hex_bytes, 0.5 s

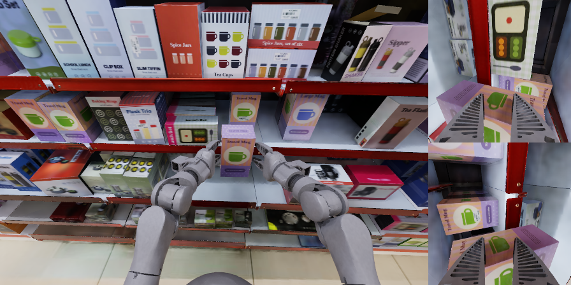R 170 503 515, -29 35 89, -1 93 -37, 60. L 13 498 523, 36 34 87, 1 -93 36, 59. Camera 585, 0 66 75, 100 0 0

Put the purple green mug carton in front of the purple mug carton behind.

84B6AD7617F280081281775B9577B4800800800807
